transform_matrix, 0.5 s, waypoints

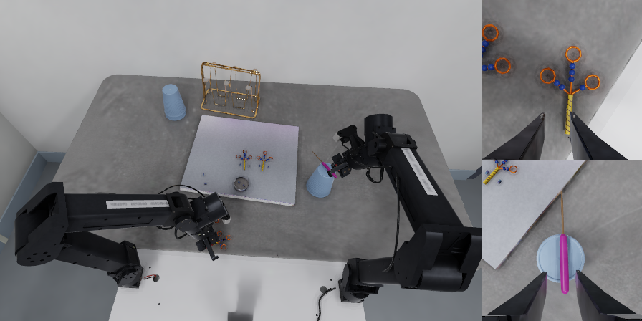R 311 -264 167, 39 26 -88, 54 -84 0, 23. L 114 96 41, 11 -20 -97, -87 -50 0, 19. Camera -166 2 853, 57 2 -82, 6 -100 2
right matrix: 0.742 0.544 0.391 0.311 0.480 -0.839 0.256 -0.264 0.468 -0.003 -0.884 0.167; gripper: 0.023
left matrix: 0.483 -0.869 0.110 0.114 -0.846 -0.495 -0.197 0.096 0.226 0.002 -0.974 0.041; gripper: 0.019

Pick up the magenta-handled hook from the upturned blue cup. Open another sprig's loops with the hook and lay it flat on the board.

right matrix: 0.743 0.544 0.391 0.311 0.480 -0.839 0.256 -0.264 0.467 -0.003 -0.884 0.167; gripper: 0.024
left matrix: 0.409 -0.906 0.107 0.100 -0.877 -0.423 -0.227 0.096 0.251 -0.001 -0.968 0.040; gripper: 0.020
